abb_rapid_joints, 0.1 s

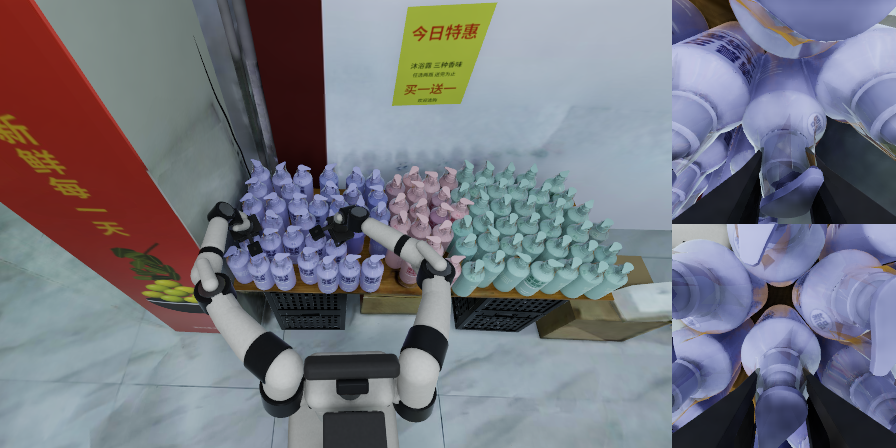R joints -71 18 -66 -77 -1 24 -77, 506 17 193, -8 15 -98, 92 39 -2, 32. L joints -73 40 -64 -49 -45 -56 -48, 533 340 192, 17 11 -98, -46 89 2, 31. Camera -126 30 1308, 53 -1 -85, -2 -100 0
T_ROB_R: MoveAbsJ [-71.0,18.3,-66.0,-77.2,-1.0,23.7,-77.4], vmax, fine, tool0;
T_ROB_R: g_MoveTo 32.0;
T_ROB_L: MoveAbsJ [-72.6,40.4,-64.2,-49.4,-45.3,-55.6,-48.3], vmax, fine, tool0;
T_ROB_L: g_MoveTo 31.1;

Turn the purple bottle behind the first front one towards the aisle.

T_ROB_R: MoveAbsJ [-70.8,18.2,-64.7,-75.1,-3.4,15.9,-78.9], vmax, fine, tool0;
T_ROB_R: g_MoveTo 20.9;
T_ROB_L: MoveAbsJ [-76.5,43.0,-72.8,-55.4,-22.5,-31.8,-63.4], vmax, fine, tool0;
T_ROB_L: g_MoveTo 20.8;
